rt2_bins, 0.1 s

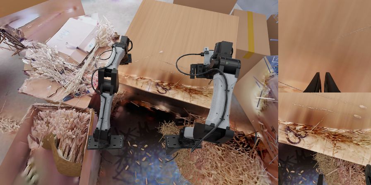R 276 -280 817, 50 -2 -86, -3 -100 0, 98. L 548 127 560, 30 -3 -95, 6 -100 5, 8. Camera -177 44 1455, 47 -1 -88, -1 -100 1

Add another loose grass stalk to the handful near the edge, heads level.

0 128 128 128 128 128 128 0 132 123 127 127 120 105 233
